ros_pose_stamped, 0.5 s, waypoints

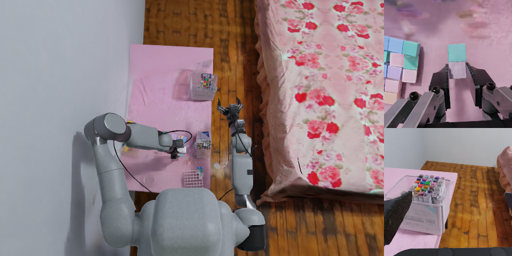R 665 -219 261, 96 13 -25, 14 -99 0, 100. L 378 61 53, 0 -18 -98, -100 -4 0, 18. Camera 56 -6 1448, 34 -1 -94, 1 -100 2
right_pose: {position: {x: 0.6651, y: -0.2185, z: 0.2605}, orientation: {x: -0.790, y: -0.056, z: -0.609, w: 0.042}}
right_gripper: {position: 0.1004}
left_pose: {position: {x: 0.3779, y: 0.0609, z: 0.0532}, orientation: {x: 0.719, y: -0.689, z: 0.065, w: 0.064}}
left_gripper: {position: 0.0182}

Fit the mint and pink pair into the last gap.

left_pose: {position: {x: 0.4248, y: 0.1079, z: 0.0531}, orientation: {x: 0.671, y: -0.737, z: 0.057, w: 0.062}}
left_gripper: {position: 0.0053}
